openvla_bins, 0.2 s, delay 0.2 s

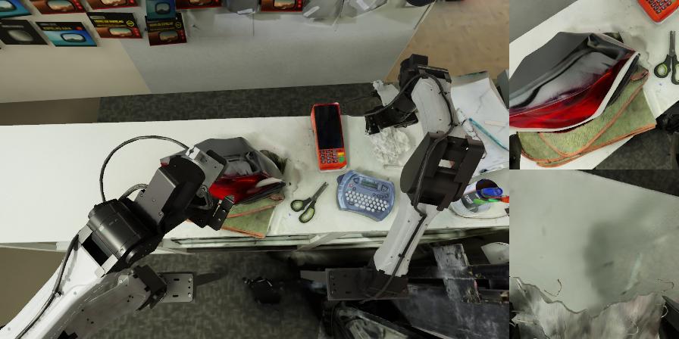R 381 -125 915, -2 31 95, 97 -24 10, 88. L -92 35 629, 34 -23 91, 83 53 -18, 98. Camera 890, -1 -31 -95

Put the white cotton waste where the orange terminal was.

137 136 126 127 112 81 201 128 128 128 128 128 128 254
